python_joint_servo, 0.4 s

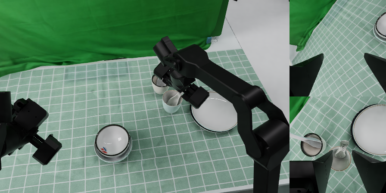R joints 24 117 101 -61 18 73, 430 -168 122, 33 -20 -92, -76 -64 -13, 40. L joints -5 63 59 -47 0 41, 298 270 203, 62 -6 -78, -58 -71 -41, 85. Camera -20 13 758, 56 -7 -82, -12 -99 0
right.servo_j([0.410, 2.042, 1.764, -1.058, 0.321, 1.272])
right.gripper.move(0.040)
left.servo_j([-0.092, 1.106, 1.025, -0.819, 0.000, 0.709])
left.gripper.move(0.085)

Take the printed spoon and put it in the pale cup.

right.servo_j([0.427, 2.019, 1.826, -1.148, 0.320, 1.291])
right.gripper.move(0.043)
left.gripper.move(0.086)
